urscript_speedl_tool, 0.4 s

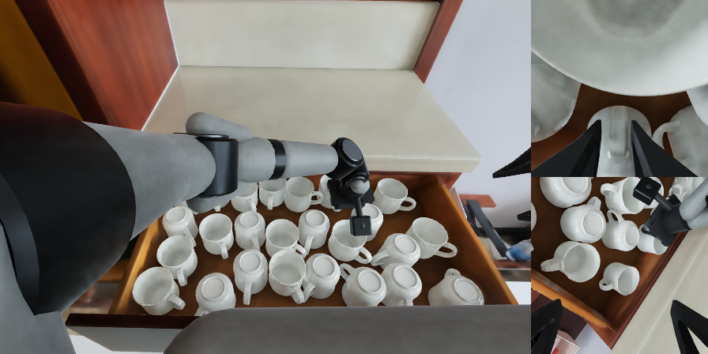R 440 350 298, -59 77 27, -57 -62 54, 88. L 206 555 435, -2 97 26, -100 0 -9, 23. Base. Camera 624, 1 72 70, 100 -1 0

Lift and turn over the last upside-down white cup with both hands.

speedl(in_tool([0.000, 0.000, 0.000, 0.00, 0.00, 0.00]), a=5) # right
rq_move(6) # right
speedl(in_tool([0.005, -0.011, -0.099, 0.02, 0.01, 0.02]), a=5) # left
rq_move(76) # left
set_base([0.000, 0.000, 0.000])
